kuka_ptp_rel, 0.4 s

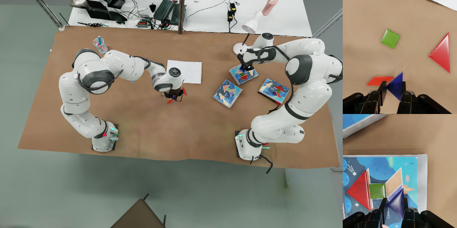R joints -13 24 13 -122 -11 146 -112, 575 -527 56, 0 0 -100, 86 50 0, 28. L joints -39 27 -22 -121 16 144 -87, 288 28 49, 0 -1 -100, 29 -96 1, 28. Camera -209 18 1172, 31 2 -95, 6 -100 0

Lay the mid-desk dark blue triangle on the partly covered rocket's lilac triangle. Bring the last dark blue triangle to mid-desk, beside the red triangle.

R: PTP_REL {A1 -0.06, A2 0.16, A3 0.03, A4 -0.06, A5 0.03, A6 0.11, A7 0.03}
R: GRIP(0.5)
L: PTP_REL {A1 -5.78, A2 8.03, A3 0.47, A4 11.13, A5 2.25, A6 -3.43, A7 -1.73}
L: GRIP(0.2)
